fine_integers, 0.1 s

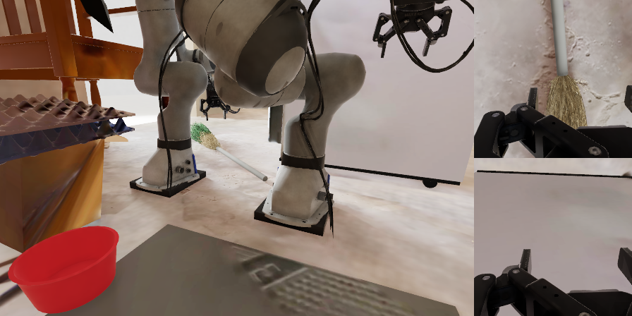R 140 -430 403, 47 1 -88, -2 100 0, 87. L 388 289 163, -3 -8 -100, -72 69 -3, 88. Camera -666 -350 333, 86 43 -29, 44 -90 0
14018,-42997,40329,-319,26553,100,8721,38801,28870,16342,12133,-28314,927,8760

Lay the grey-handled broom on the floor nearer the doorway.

14018,-42997,40329,-319,26553,100,8721,39084,28897,15007,12501,-27789,943,8760
